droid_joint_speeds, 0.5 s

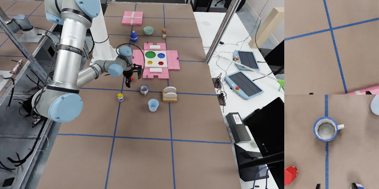R joints 29 -105 129 -73 108 69, 272 -422 124, 1 -1 -100, -1 -100 1, 58. L joints -92 -81 -98 -95 -139 11, 437 827 226, 5 -6 -100, -21 -98 5, 88. Camera 401 -1120 1004, -2 56 -83, 100 4 0

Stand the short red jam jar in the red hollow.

[-0.27, 0.25, -0.01, -0.20, -0.17, 0.25, 0.34, 0.00, 0.00, 0.00, 0.00, 0.00, 0.00, 0.00]
